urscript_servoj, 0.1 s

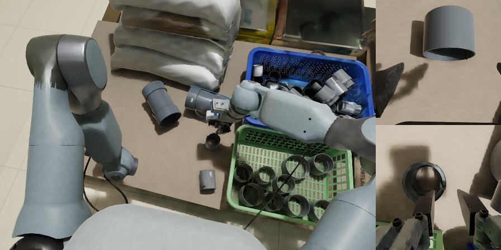R joints 26 60 -87 87 37 -32 -46, 461 -62 107, -4 20 -98, 99 17 -1, 28. L joints 137 78 -30 -124 83 -35 53, 348 378 108, 45 49 -75, 89 -19 41, 101. Camera 107 -6 1026, 36 7 -93, 18 -98 0
servoj([0.4568, 1.0444, -1.5134, 1.5145, 0.6451, -0.5650, -0.8090]) # right
rq_move(185) # right
servoj([2.3918, 1.3648, -0.5260, -2.1711, 1.4409, -0.6182, 0.9245]) # left
rq_move(2) # left

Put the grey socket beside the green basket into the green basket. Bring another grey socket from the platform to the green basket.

servoj([0.4685, 1.0496, -1.5310, 1.5128, 0.6692, -0.5542, -0.7984]) # right
rq_move(184) # right
servoj([2.4040, 1.3574, -0.5102, -2.1593, 1.4596, -0.6088, 0.9237]) # left
rq_move(0) # left
